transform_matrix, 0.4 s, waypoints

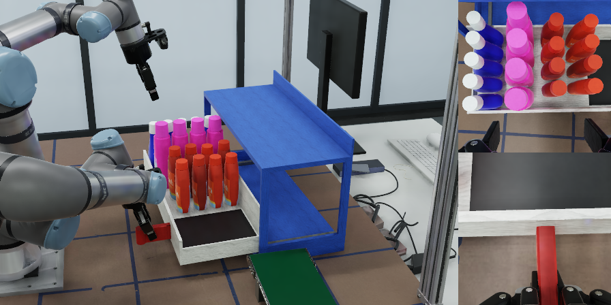R 370 356 67, 31 1 -95, 6 -100 1, 18. L 418 615 373, 28 2 -96, 7 -100 0, 87. Camera 269 -1102 1005, 19 88 -43, 98 -21 0
right matrix: 0.948 0.061 0.312 0.370 0.060 -0.998 0.014 0.356 0.312 0.006 -0.950 0.067; gripper: 0.018
left matrix: 0.959 0.069 0.276 0.418 0.067 -0.998 0.018 0.615 0.276 0.001 -0.961 0.373; gripper: 0.087

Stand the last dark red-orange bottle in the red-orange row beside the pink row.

right matrix: 0.946 0.059 0.318 0.515 0.055 -0.998 0.020 0.366 0.319 -0.002 -0.948 0.070; gripper: 0.000
left matrix: 0.959 0.069 0.275 0.418 0.066 -0.998 0.018 0.615 0.276 0.001 -0.961 0.372; gripper: 0.088
